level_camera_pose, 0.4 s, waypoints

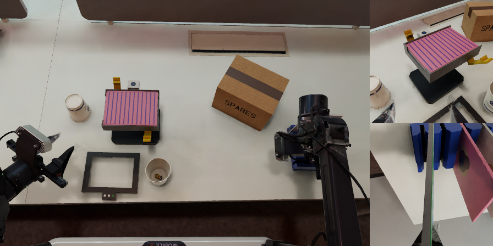R 402 757 274, 50 85 15, 1 -17 98, 5. L -246 707 264, 53 38 76, 82 0 -57, 49. Camera 957, 5 91 41, 100 -6 0
R601689318550585515501483598005 L439677316553538576582500443049

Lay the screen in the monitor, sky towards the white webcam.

R577686320523585547489454588000 L439677316553538576582500443050
